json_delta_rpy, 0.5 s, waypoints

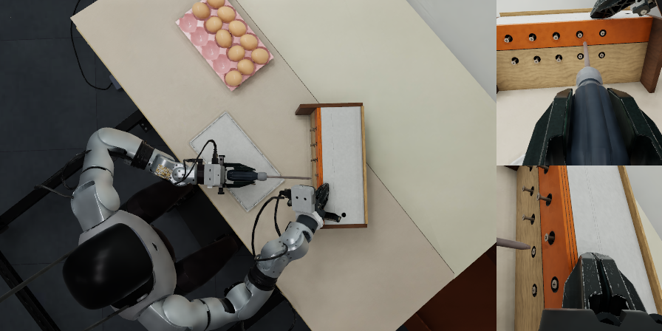R 433 -114 130, 80 35 -49, 59 -56 58, 0. L 303 8 95, 81 -59 -2, -59 -81 -4, 26. Camera 288 -3 1221, 2 3 -100, 83 -56 0

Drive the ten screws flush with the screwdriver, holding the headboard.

{"right": {"position": {"x": -6.6, "y": -0.3, "z": -15.7}, "rotation": {"roll": 0.3, "pitch": 3.6, "yaw": -0.1}}, "left": {"position": {"x": 4.5, "y": 3.5, "z": 5.7}, "rotation": {"roll": -60.9, "pitch": 33.1, "yaw": -18.1}, "grip": 0.00}}
